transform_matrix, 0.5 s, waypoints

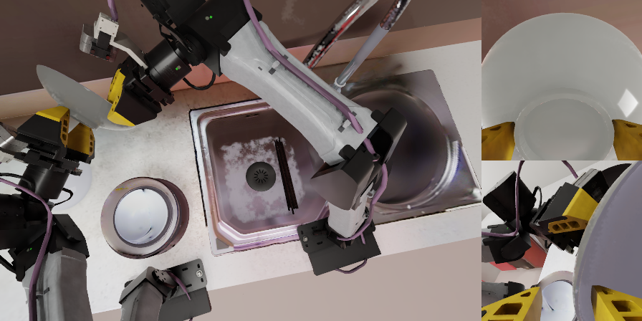R 317 143 338, -28 92 -28, 88 13 -46, 35. L 341 233 296, 82 -57 1, -9 -11 99, 68. Camera 98 3 699, 22 -7 -97, -29 -96 0
right matrix: 0.383 0.880 -0.280 0.317 0.376 0.128 0.918 0.143 0.844 -0.457 -0.282 0.338; gripper: 0.035
left matrix: 0.564 -0.095 0.821 0.341 0.813 -0.114 -0.571 0.233 0.148 0.989 0.013 0.296; gripper: 0.068

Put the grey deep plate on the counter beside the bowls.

right matrix: 0.370 0.893 -0.257 0.319 0.369 0.113 0.923 0.150 0.853 -0.436 -0.288 0.339
left matrix: 0.564 -0.096 0.820 0.341 0.813 -0.115 -0.572 0.233 0.149 0.989 0.013 0.296; gripper: 0.026
